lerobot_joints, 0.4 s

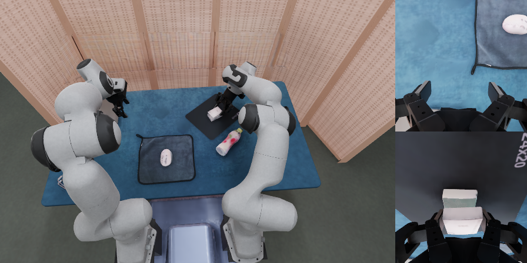R joints -18 57 17 -72 15 106 5, 667 -209 47, -28 51 -81, -88 -48 1, 52. L joints 10 13 1 -115 -19 123 67, 578 299 213, 0 -28 -96, -100 0 0, 85. Camera -183 -26 1176, 53 -3 -85, -6 -100 0
{"right_j1.pos": -17.9, "right_j2.pos": 57.0, "right_j3.pos": 17.3, "right_j4.pos": -71.7, "right_j5.pos": 14.6, "right_j6.pos": 105.8, "right_j7.pos": 4.6, "right_grip.pos": 61, "left_j1.pos": 9.5, "left_j2.pos": 12.6, "left_j3.pos": 0.8, "left_j4.pos": -115.2, "left_j5.pos": -19.5, "left_j6.pos": 123.3, "left_j7.pos": 66.6, "left_grip.pos": 100}

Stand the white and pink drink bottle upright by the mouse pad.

{"right_j1.pos": -17.9, "right_j2.pos": 57.4, "right_j3.pos": 17.4, "right_j4.pos": -71.7, "right_j5.pos": 14.8, "right_j6.pos": 107.1, "right_j7.pos": 4.4, "right_grip.pos": 99, "left_j1.pos": 9.5, "left_j2.pos": 12.6, "left_j3.pos": 0.8, "left_j4.pos": -115.2, "left_j5.pos": -19.5, "left_j6.pos": 123.3, "left_j7.pos": 66.6, "left_grip.pos": 100}
